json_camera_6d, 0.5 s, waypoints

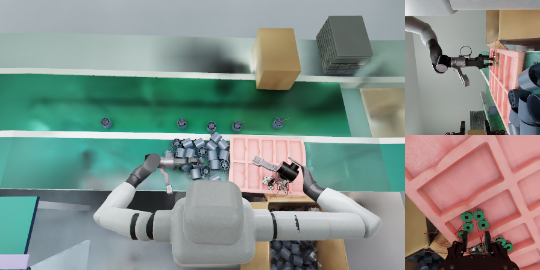R 372 242 1268, 0 32 95, 59 -76 26, 31. L -9 136 1194, 100 -1 0, 0 33 94, 35. Camera 1347, -1 -32 -95
{"right": {"position": [0.372, 0.242, 1.268], "rotation": [-0.806, -0.560, 0.192, 0.592, -0.763, 0.258], "gripper": 0.031}, "left": {"position": [-0.009, 0.136, 1.194], "rotation": [0.009, 0.944, -0.331, 0.001, 0.331, 0.944], "gripper": 0.035}}

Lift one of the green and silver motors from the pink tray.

{"right": {"position": [0.369, 0.265, 1.275], "rotation": [-0.418, -0.859, 0.294, 0.908, -0.397, 0.131], "gripper": 0.030}, "left": {"position": [-0.009, 0.136, 1.194], "rotation": [0.008, 0.944, -0.331, 0.002, 0.331, 0.944], "gripper": 0.034}}
